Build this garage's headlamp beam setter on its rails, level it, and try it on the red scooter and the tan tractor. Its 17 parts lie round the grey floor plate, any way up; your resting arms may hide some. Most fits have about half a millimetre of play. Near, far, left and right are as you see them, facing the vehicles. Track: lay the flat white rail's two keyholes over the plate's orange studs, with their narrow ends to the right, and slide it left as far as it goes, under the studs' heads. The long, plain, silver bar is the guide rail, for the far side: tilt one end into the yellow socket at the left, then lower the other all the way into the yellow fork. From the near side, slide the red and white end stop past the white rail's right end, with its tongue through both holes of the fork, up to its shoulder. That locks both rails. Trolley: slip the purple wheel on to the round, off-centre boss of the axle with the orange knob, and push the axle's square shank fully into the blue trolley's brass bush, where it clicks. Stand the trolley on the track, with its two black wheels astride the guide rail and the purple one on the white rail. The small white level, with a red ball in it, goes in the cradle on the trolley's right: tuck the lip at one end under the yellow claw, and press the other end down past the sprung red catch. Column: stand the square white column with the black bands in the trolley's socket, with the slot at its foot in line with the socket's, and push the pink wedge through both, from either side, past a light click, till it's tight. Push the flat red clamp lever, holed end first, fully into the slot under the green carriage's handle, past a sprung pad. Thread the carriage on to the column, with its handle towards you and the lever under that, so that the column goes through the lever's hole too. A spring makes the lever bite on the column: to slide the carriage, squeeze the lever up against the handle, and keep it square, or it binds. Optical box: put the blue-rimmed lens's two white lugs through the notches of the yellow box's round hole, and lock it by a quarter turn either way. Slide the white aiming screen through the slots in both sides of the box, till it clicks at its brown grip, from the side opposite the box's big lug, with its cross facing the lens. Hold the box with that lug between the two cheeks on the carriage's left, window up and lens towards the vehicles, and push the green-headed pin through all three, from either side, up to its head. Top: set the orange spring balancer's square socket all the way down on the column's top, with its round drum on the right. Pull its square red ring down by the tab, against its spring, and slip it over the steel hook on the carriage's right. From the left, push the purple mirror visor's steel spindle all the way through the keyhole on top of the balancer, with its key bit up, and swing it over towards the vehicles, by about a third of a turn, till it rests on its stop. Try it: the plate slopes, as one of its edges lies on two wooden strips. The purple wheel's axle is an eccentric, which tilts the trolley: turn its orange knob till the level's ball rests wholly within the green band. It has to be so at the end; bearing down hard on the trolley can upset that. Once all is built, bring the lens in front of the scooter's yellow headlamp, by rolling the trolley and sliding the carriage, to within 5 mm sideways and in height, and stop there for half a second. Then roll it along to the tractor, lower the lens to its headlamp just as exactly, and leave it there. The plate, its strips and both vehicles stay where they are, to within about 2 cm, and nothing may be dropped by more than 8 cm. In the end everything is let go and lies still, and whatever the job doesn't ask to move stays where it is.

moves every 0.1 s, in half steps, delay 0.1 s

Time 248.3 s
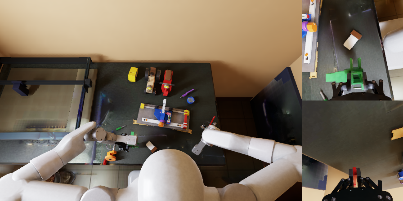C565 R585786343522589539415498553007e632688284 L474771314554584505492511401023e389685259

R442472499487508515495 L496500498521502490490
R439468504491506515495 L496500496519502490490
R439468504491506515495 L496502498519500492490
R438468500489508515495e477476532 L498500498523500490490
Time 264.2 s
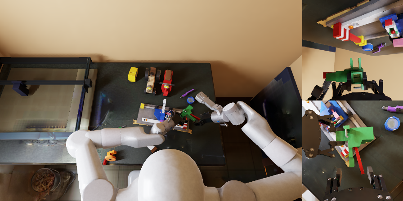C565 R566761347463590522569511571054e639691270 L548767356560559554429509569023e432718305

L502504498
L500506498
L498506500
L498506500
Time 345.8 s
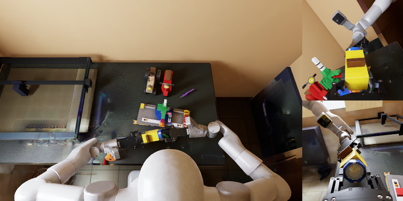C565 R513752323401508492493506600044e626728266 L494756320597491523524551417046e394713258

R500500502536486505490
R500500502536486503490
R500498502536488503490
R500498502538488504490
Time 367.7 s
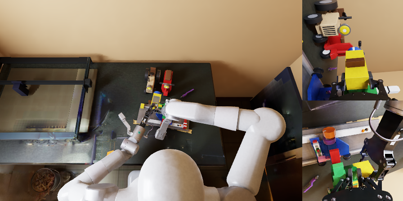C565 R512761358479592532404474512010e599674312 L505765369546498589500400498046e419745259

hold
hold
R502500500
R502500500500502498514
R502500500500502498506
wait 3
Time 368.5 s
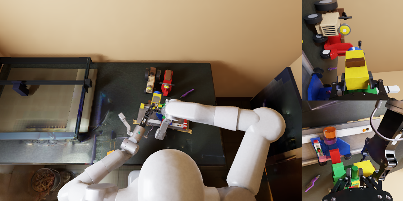C565 R513761358480592532404475513016e598674312 L505765369546498589500400498046e419745259

hold
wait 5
R500486496 L500500500500500500514
R503476492 L500500500500500500511
R505474490 L498500500500500500510
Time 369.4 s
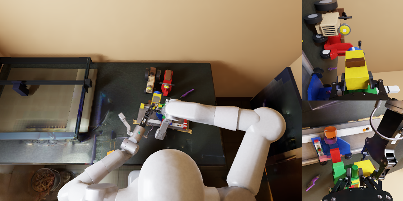C565 R513760357480593532404475514015e599673312 L505765369546498589500400498050e419745259

R503478492
R501482494
R501484494
R501486494
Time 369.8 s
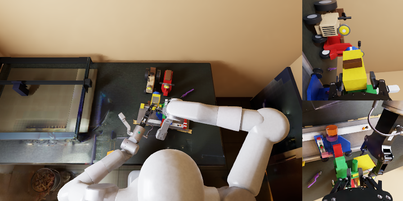C565 R514756356481593533404475514015e600671311 L505765370546498589500400498056e419745259

R501486494
R501486494
R500488496
R498494498
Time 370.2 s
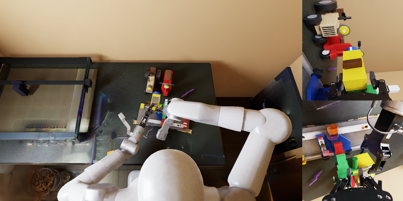C565 R515754356481592533404475514015e601670310 L505765370546498589500400498056e419745259

R498498496
R498498496
R498498498
hold
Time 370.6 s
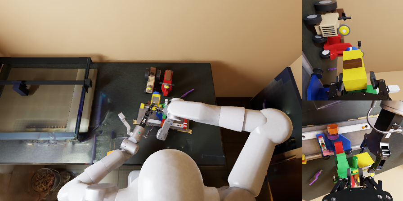C565 R515753355481592533404475514015e602670310 L505765370546498589500400498056e419745259

hold
R496500498
R496500498
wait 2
R492496479493494507523 L490502481
R483492462489490515523 L480502460
R478498458484488521516 L473504449
R474508457480486524500 L473504449
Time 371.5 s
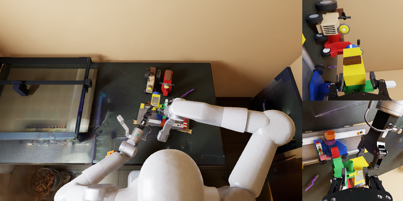C565 R512752351472592527406469510036e604671309 L502765365547498588499400497056e415743256

R466518453479488526500 L468486455501504512500
R461524450479492526500 L462468460502510526500
R473520465486494517500 L472472477502508520500
R471520463489496515500 L472472497502504516500e469466493
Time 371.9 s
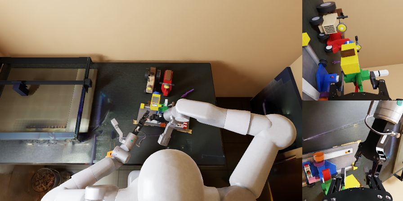C565 R505755342455589512412454508038e608677308 L496762356550502586509400497056e406734251

R460522456490498519500 L469466509502506518500e468460497
R459528450488498517500 L463460513502506520500
R459530450490498517500 L464460521502506522500
R453530449492500517500 L463458531504506522500
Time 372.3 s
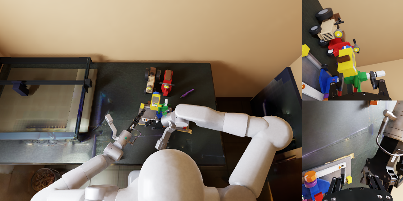C565 R497758334444583506418444510038e608683308 L490756358553509584523403496056e400726251

R455532448491500515500 L461458534504504522500
R455534448493502513500e489550505 L460460536504504522500
R453536449497504514500e488556503 L462460541504504522500
R451532447495504516500 L462462543504502522500
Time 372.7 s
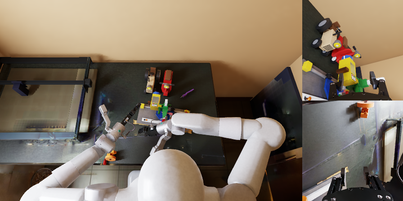C565 R488764326435576504425435513038e607690309 L483749364554517582538408494056e395717253

R451534449497506516500 L462468543504500522500
R448536451499508514500 L462474541504500522500
R451538447499506512500 L464476539504502522500
R448536451503506514500 L467482535504500522500
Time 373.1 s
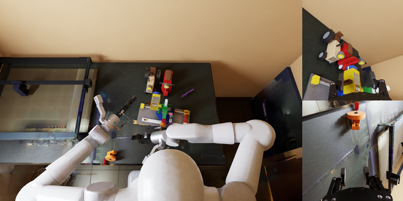C565 R477769318427568508433427517038e602700310 L476744371552524582552415492056e393712256

R446538453505510515500 L467486531504498522500
R448540451503510512500 L471492525504500520500
R452538455499504508500 L480494516503500512500
R459534468 L491496507
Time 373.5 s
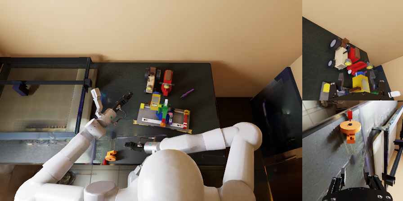C565 R467775311422561516442421518038e595710310 L470742376549530582563423490056e393711258

R464528477 Le502508496
R470522481 Le502508496
R481516486
R485512491 L500504498
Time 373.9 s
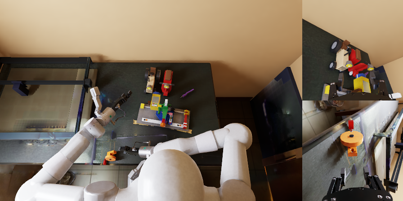C565 R460780307422560515443420519038e588716310 L469741377548530583564424490056e393711258

R487514493 L500504500
R487512493
R489512493
R488510495
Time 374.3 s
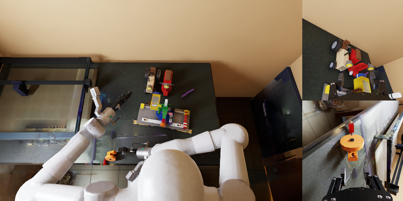C565 R458782306422560515443420519038e585717310 L469741377548530582564424490056e393711258

R490510495
R490510495
R492510495
R496506496
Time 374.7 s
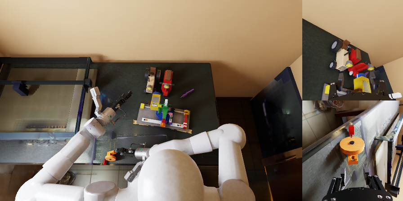C565 R456783306422560515443420519038e583718310 L470741377548530583564424490056e393711258

R500504498
R500504498
R500504498
R500504498
R500502498
R500502496
R500502498
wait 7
R486512503
R473522506
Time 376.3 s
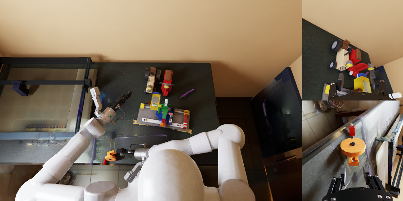C565 R455784306422560515442420519038e582719310 L470741377548530583564424490056e393711258

R470524501
R474520500
R484512498
R488508501
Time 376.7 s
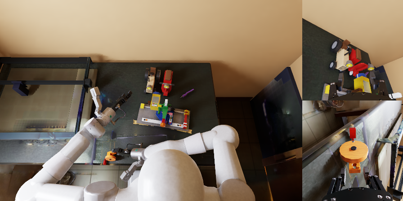C565 R450788306422560515442420519038e577722310 L470741377548530583564424490056e393711258

R488508501
R488510501
R488510501e495518489
R488508501e495518489
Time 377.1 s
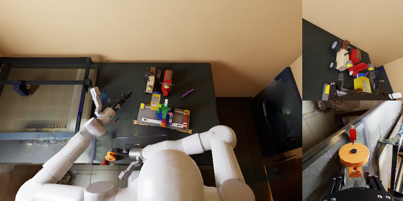C565 R448790307422560515442420518038e575723309 L470741377548530583564424490056e393711258

R488506501
R490504501
R494502501
R496498502500500502463
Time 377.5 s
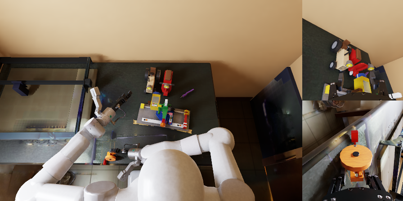C565 R446792307422561515442421519038e573725308 L470741377548530583564424490056e393711258

R498496502500500502463
R500498500500500500475
R500500500500500500477
R500500500500500500477
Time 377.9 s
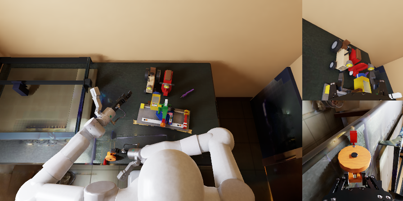C565 R446792307421560515443420519025e573725308 L470741377548530583564424490056e393711258

R500500500498500500477
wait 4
R500464502
R500430502
R497438506
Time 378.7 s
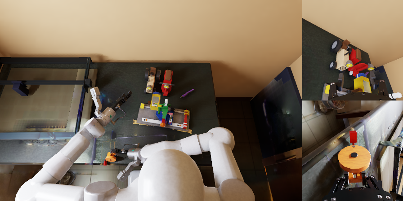C565 R446788306422561514442421520025e574724308 L470741377548530583564424490056e393711258

R497474506
R502496504
R500498502
R500498502
R500496504
R500496504
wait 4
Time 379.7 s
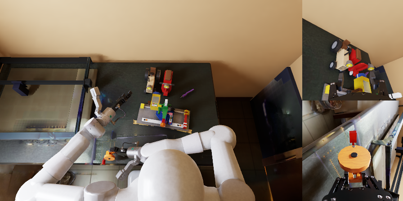C565 R446783307422560514442421519024e575721310 L470741377548530583564424490056e393711258

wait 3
R511474509506484497490
R522446518511468493490
R531426537515464491490
R534422541517466492490
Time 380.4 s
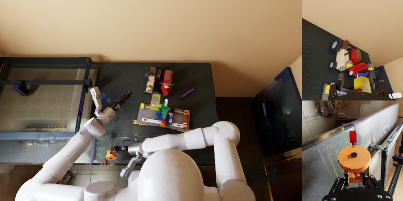C565 R448777307422563505438422507024e577714313 L470741377548530583564424490056e393711258

R538420544517466492490
R542420544517466492490
R547416551517466492490
R551416553517468492490
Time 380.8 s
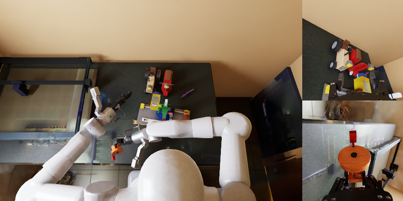C565 R456762313427568490434427483024e583698317 L469741377548530583564424490056e393711258

R555412559519468492490e524434500
R557412558519468490490
R558412562519470490490
R561412560519468492490
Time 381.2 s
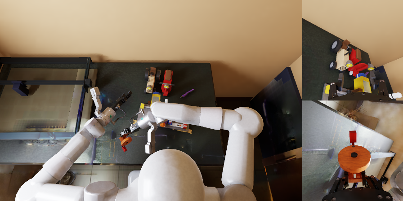C565 R468745322436574481437435458024e587685317 L469741377548530583564424490056e393711258

R564414562517470492490
R566416563519472492490
R568418565519472492490
R568420563519472492490
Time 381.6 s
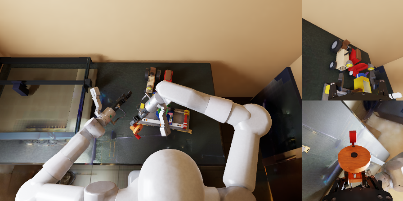C565 R482729332446581476445445437024e588673315 L469741377548530583564424490056e393711258

R570426565519474490490
R594424571526468484490e446320433
R609416581528466483490e458358438
R619414580528466481490e465386442
